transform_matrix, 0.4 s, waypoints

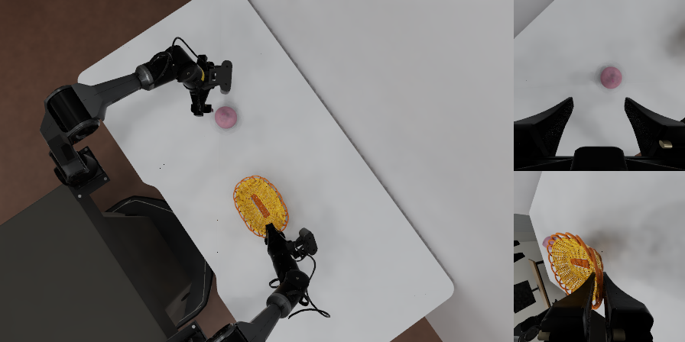R 340 -144 81, 13 62 -77, -14 -76 -64, 10. L 406 263 133, 18 -15 -97, -60 -80 1, 86. Camera 328 -88 1299, 6 9 -99, 83 -55 0
right matrix: 0.981 -0.145 0.129 0.340 -0.194 -0.756 0.625 -0.144 0.007 -0.638 -0.770 0.081; gripper: 0.010
left matrix: 0.781 -0.598 0.178 0.406 -0.580 -0.801 -0.146 0.263 0.230 0.011 -0.973 0.133; gripper: 0.086

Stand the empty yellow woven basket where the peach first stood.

right matrix: 0.984 -0.136 0.111 0.358 -0.176 -0.741 0.648 -0.207 -0.006 -0.657 -0.754 0.074; gripper: 0.000
left matrix: 0.782 -0.598 0.178 0.406 -0.580 -0.801 -0.147 0.263 0.230 0.012 -0.973 0.133
